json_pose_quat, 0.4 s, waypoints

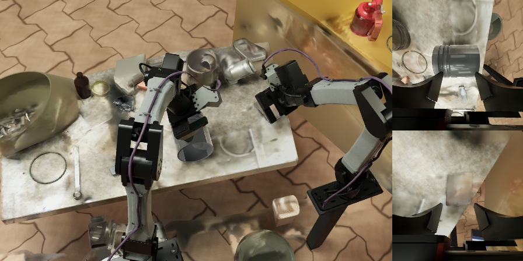R 323 -240 41, 58 8 -81, 26 -96 9, 87. L 311 73 125, -8 -48 -88, -99 14 1, 87. Camera -417 322 1273, 51 -20 -84, -35 -94 1
{"right": {"position": [0.323, -0.240, 0.041], "rotation": [0.001, 0.942, 0.136, 0.306], "gripper": 0.087}, "left": {"position": [0.311, 0.073, 0.125], "rotation": [0.193, 0.635, -0.731, 0.158], "gripper": 0.087}}

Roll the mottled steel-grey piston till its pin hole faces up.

{"right": {"position": [0.335, -0.234, 0.038], "rotation": [0.004, 0.934, 0.127, 0.334]}, "left": {"position": [0.307, 0.019, 0.102], "rotation": [0.187, 0.654, -0.719, 0.140]}}
